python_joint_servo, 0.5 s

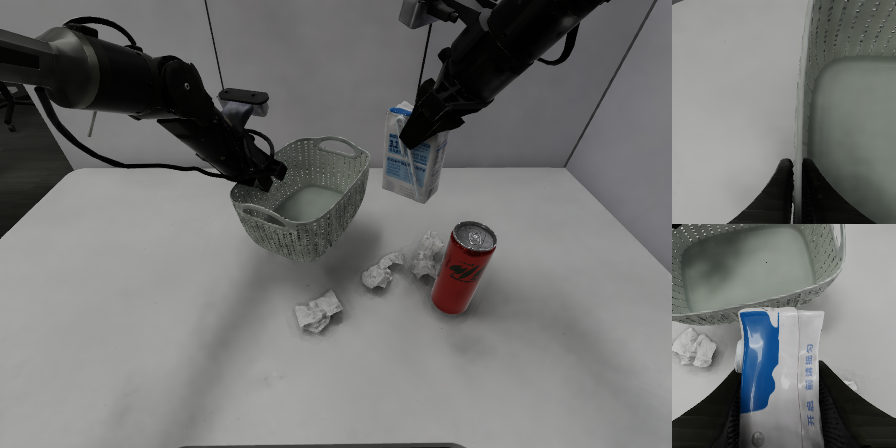R joints 20 97 -89 18 60 -36, 379 -107 262, 32 43 -85, 78 -63 -3, 31. L joints -20 112 -82 -12 31 14, 459 106 129, 44 -28 -86, -45 -89 6, 3. Camera 20 -9 441, 74 0 -68, 0 -100 1
right.servo_j([0.353, 1.699, -1.546, 0.307, 1.043, -0.637])
right.gripper.move(0.031)
left.servo_j([-0.356, 1.961, -1.424, -0.202, 0.541, 0.242])
left.gripper.move(0.003)

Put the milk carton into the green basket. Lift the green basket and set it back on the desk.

right.servo_j([0.343, 1.691, -1.560, 0.326, 1.023, -0.644])
right.gripper.move(0.025)
left.servo_j([-0.356, 1.959, -1.424, -0.199, 0.541, 0.239])
left.gripper.move(0.000)
